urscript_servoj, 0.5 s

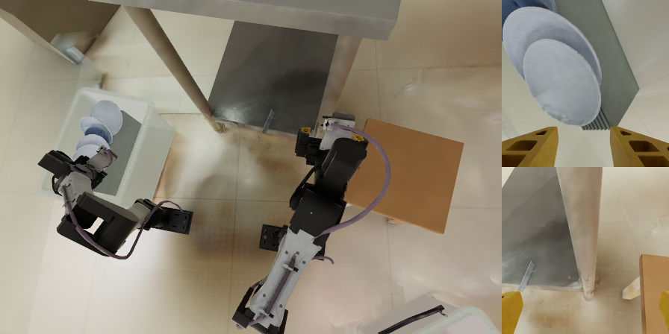R joints -19 51 64 -48 -15 -9, 268 -278 506, 83 -1 -55, -2 -100 -2, 94. L joints 65 68 35 -24 3 99, 127 492 282, 27 47 -84, -49 -68 -54, 35. Camera 31 -214 1126, 21 17 -96, 17 -98 -14
servoj([-0.3336, 0.8817, 1.1107, -0.8437, -0.2626, -0.1642]) # right
rq_move(0) # right
servoj([1.1405, 1.1883, 0.6087, -0.4204, 0.0594, 1.7362]) # left
rq_move(161) # left

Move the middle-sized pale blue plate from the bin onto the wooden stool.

servoj([1.2100, 1.2675, 0.5324, -0.2373, 0.0639, 1.8869]) # left
rq_move(163) # left
